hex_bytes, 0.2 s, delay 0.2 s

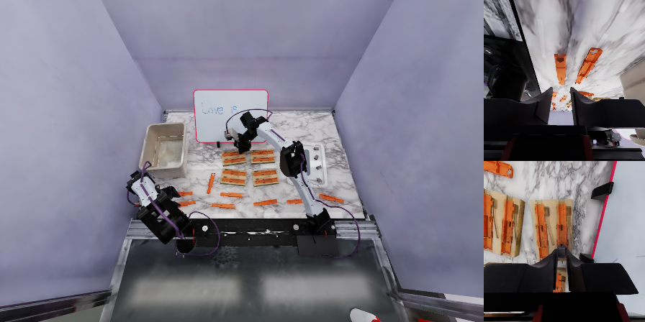R -15 912 588, -60 79 -11, -15 3 99, 19. L -317 896 289, 17 99 2, -19 1 98, 41. Camera 957, 0 87 49, 100 0 0

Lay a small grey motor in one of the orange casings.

8057FB808800800800FFF7FC7FC80080080080084C
